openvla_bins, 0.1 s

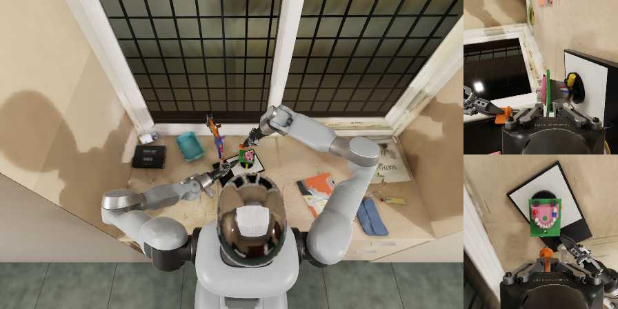R 61 -44 1322, -50 40 77, -12 85 -52, 8. L 29 38 1379, 77 -44 46, -22 48 85, 17. Camera 1309, -2 -50 -86

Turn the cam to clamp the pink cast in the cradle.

128 130 131 126 130 128 0 126 127 128 128 127 128 43
